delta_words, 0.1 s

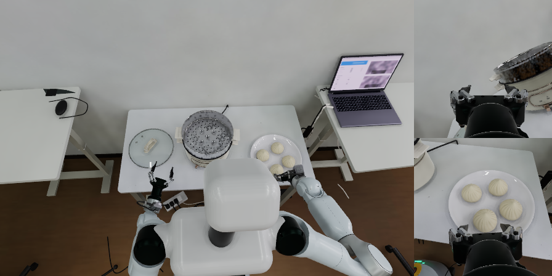R 426 1295 520, -13 82 56, 97 0 22, 83. L -223 1162 510, 18 -4 98, 88 45 -15, 83. Camera 1375, 0 87 50, 100 0 0

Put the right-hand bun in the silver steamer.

R left 2 near 1 tipaway 0
